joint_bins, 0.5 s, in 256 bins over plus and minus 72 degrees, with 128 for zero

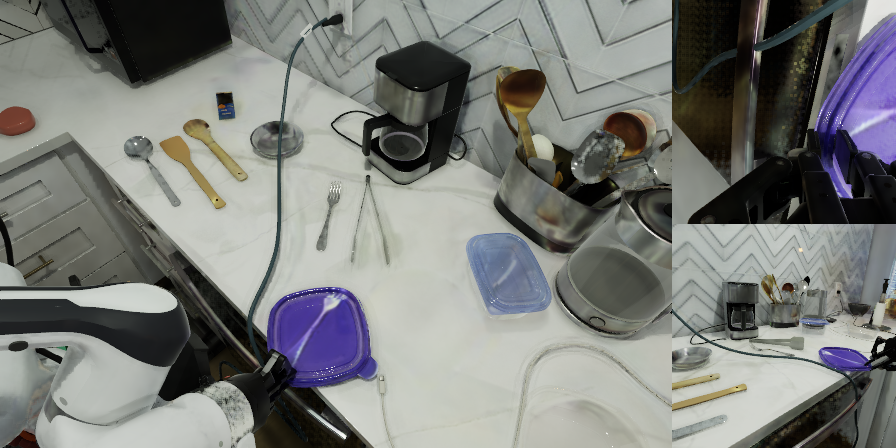R joints -9 -40 -49 -172 20 153 -3, 299 -202 14, 57 23 -79, 73 30 61, 16. Camera 237 -420 654, 38 51 -77, 80 -60 0

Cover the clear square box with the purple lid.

124 125 135 130 127 122 134 0
